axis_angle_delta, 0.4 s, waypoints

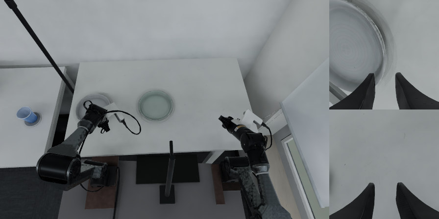R 182 -278 153, 67 7 -74, -40 -81 -44, 23. L 242 312 85, 32 24 -92, -75 -53 -40, 22. Camera -173 21 952, 47 -2 -88, -3 -100 1

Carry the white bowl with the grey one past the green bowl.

right position: 0.0 0.0 0.0; rotation: 0.52 0.83 -0.19 0.1; gripper: 2.4
left position: 0.4 0.2 -0.9; rotation: 0.02 1.00 0.01 0.3; gripper: 2.8
